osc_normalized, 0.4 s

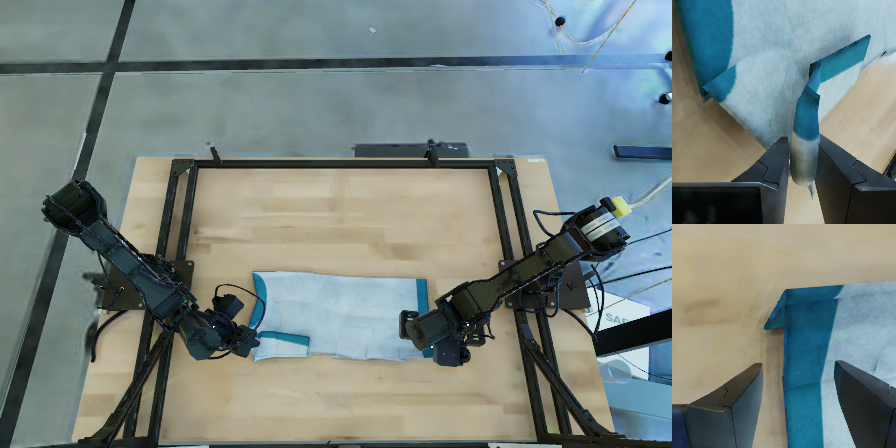R -136 -198 51, -9 9 -99, 9 99 9, 38. L -151 224 48, -16 -67 -73, -31 -66 68, 12. Camera -298 38 1049, 41 -1 -91, -1 -100 1

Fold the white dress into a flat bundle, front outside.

[-0.021, -0.004, -0.024, 0.002, 0.015, 0.004, 0.16, 0.000, 0.000, 0.000, 0.000, 0.000, 0.000, 1.00]
